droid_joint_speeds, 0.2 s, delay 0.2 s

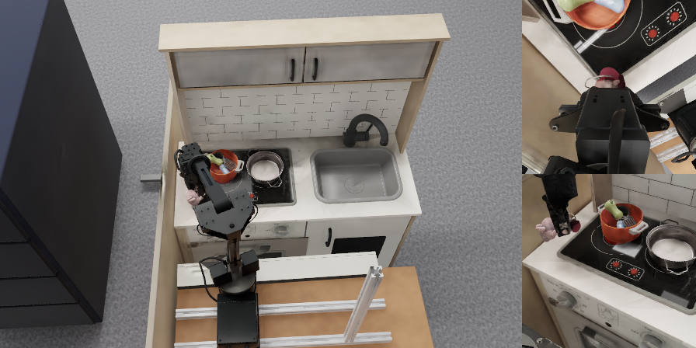R joints 21 -11 36 2 63 58, 216 89 70, 1 1 -100, -60 -80 -1, 26. Camera -490 -46 1172, 56 -2 -83, -4 -100 -1

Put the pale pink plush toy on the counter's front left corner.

[0.02, 0.16, 0.11, 0.00, -0.29, 0.02, 1.00]
